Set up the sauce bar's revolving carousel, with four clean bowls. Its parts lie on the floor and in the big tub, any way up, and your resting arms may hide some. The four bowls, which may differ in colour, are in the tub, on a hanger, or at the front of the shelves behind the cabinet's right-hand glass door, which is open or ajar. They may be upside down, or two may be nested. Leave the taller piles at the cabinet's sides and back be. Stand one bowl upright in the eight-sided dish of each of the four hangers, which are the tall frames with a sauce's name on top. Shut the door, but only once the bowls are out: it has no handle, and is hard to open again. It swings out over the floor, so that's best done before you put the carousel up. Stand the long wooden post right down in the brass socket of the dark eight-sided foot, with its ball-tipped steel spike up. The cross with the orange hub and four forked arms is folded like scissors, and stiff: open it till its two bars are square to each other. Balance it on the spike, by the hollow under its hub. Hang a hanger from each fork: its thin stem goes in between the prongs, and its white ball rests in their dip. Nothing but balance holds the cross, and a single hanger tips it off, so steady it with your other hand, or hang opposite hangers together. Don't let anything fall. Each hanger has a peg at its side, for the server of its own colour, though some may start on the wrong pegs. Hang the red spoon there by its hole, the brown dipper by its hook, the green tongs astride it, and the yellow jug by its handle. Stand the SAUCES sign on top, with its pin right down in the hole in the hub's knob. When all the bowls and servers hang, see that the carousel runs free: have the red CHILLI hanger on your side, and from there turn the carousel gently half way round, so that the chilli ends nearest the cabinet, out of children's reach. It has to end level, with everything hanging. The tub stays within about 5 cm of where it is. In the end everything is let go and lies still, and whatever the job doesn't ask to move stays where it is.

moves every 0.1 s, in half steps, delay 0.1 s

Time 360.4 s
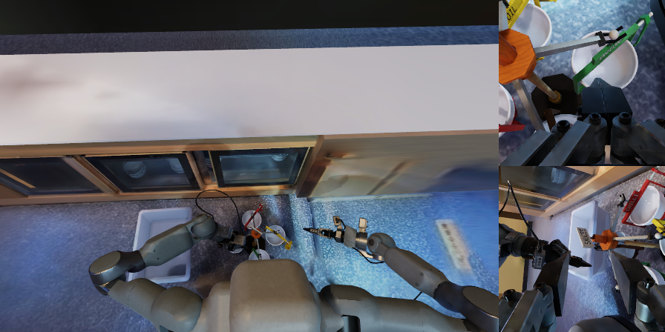C560 R564767322412538530544589516037e649675238 L498802308560579487480499402000e381723269

L464446514
L490482508
L503498495
L502498497
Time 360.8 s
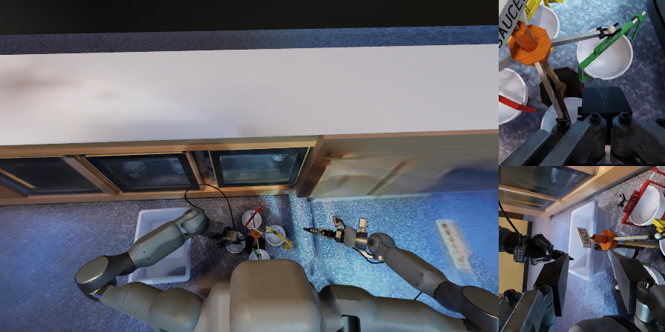C560 R564767322412538530544589516037e649675238 L492794310560579488481500402000e378717265

L502498497
L502498497
L502498497
L502498497
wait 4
